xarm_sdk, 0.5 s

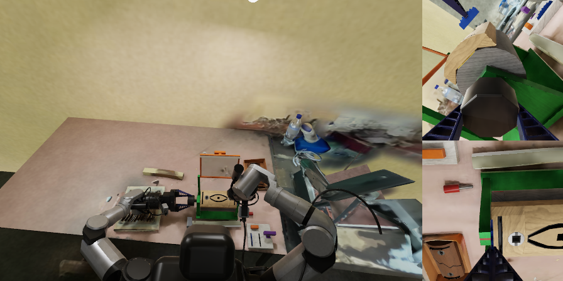R 370 -167 209, 19 0 -98, 1 100 0, 2. L 405 72 105, 0 -100 1, -55 -1 -84, 54. Camera -91 -22 1077, 70 -1 -71, 2 -100 3
right.set_servo_cartesian([370.0, -167.1, 209.1, -179.8, 11.0, 179.4])
right.set_gripper_position(20)
left.set_servo_cartesian([404.7, 71.6, 105.2, -89.5, -33.4, 179.9])
left.set_gripper_position(447)

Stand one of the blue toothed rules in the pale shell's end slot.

right.set_servo_cartesian([379.1, -158.6, 206.7, -179.7, 11.4, 179.5])
right.set_gripper_position(0)
left.set_servo_cartesian([404.9, 71.7, 105.3, -89.4, -33.3, 179.9])
left.set_gripper_position(244)
